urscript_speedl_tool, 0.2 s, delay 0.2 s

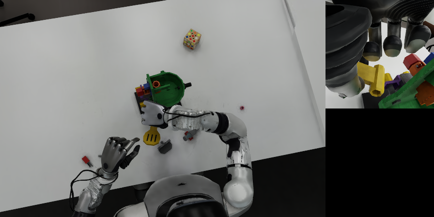R -24 672 132, 8 98 18, 99 -5 -13, 21, tips -8 -81 132, -9 -115 132, 2 -77 89, 16 -82 84, 33 -86 75. L -76 637 50, 77 38 51, 3 -82 57, 24, tips -5 77 133, -7 115 132, 3 80 84, 18 83 80, 32 84 73. Camera 864, 0 97 24, 100 0 0

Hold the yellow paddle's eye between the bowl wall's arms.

speedl(in_tool([0.005, 0.001, 0.000, 0.01, -0.01, -0.01]), a=5) # right
rq_move(241) # right
set_thumb([0.000, 0.000, 0.000]) # right
set_index([0.000, 0.000, 0.000]) # right
set_middle([0.000, 0.000, 0.000]) # right
set_ring([0.000, 0.000, 0.000]) # right
set_little([0.000, 0.000, 0.000]) # right
speedl(in_tool([-0.001, 0.002, -0.001, -0.01, 0.00, 0.01]), a=5) # left
rq_move(190) # left
set_thumb([0.000, 0.000, 0.000]) # left
set_index([0.000, 0.000, 0.000]) # left
set_middle([0.000, 0.000, 0.000]) # left
set_ring([0.000, 0.000, 0.000]) # left
set_little([0.000, 0.000, 0.000]) # left
